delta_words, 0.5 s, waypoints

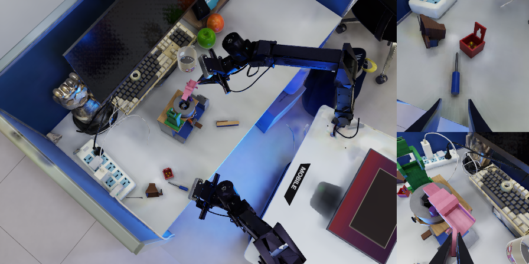R 10 1119 497, -80 53 -27, -33 -1 94, 5. L -18 1295 138, -76 57 30, 36 -1 93, 29. Camera 1332, 0 96 27, 100 0 0

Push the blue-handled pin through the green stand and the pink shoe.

R left 7 up 8 near 19 tipnear 1 ccw 1 close 5 L right 0 tipaway 0 open 1
